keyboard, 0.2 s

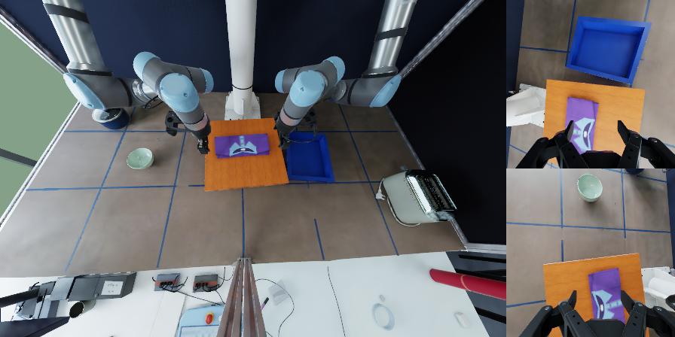R -174 536 373, -3 98 21, -1 -21 98, 87. L 144 536 405, -2 98 21, 20 21 -96, 87. Camera 815, 5 91 41, 100 -5 0

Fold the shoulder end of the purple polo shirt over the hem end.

R> a27 r31 w8 k2 L> d25 r31 w10 k2
